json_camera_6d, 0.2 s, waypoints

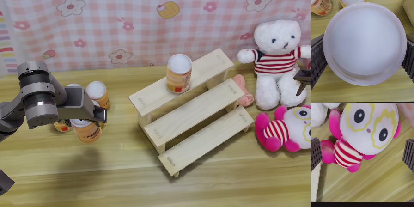R 416 -2 903, 0 52 86, 76 56 -34, 81. L -176 45 854, 5 29 95, 100 -1 -5, 63. Camera 957, 0 -50 -87
{"right": {"position": [0.416, -0.002, 0.903], "rotation": [0.649, -0.653, 0.391, 0.761, 0.555, -0.335], "gripper": 0.081}, "left": {"position": [-0.176, 0.045, 0.854], "rotation": [0.003, -0.956, 0.292, 0.999, -0.012, -0.052], "gripper": 0.063}}

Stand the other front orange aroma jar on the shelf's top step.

{"right": {"position": [0.416, -0.001, 0.903], "rotation": [0.649, -0.653, 0.391, 0.761, 0.555, -0.336], "gripper": 0.081}, "left": {"position": [-0.164, 0.024, 0.805], "rotation": [0.028, -0.967, 0.255, 0.999, 0.022, -0.027], "gripper": 0.052}}
